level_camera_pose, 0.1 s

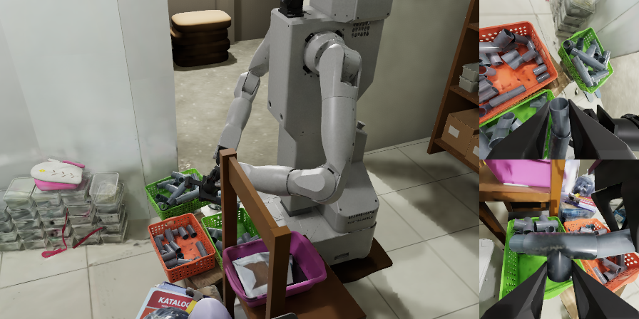R -78 1232 1478, -1 46 -89, -98 -16 -8, 38. L -162 1179 1442, -43 82 37, 6 -39 92, 30. Base. Camera 1411, 0 56 83, 100 0 0
R480808620499546411402484492038 L460795610457582537506461592030 B500500500

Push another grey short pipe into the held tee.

R480808620499546411401484493000 L460794610457582538506460592000
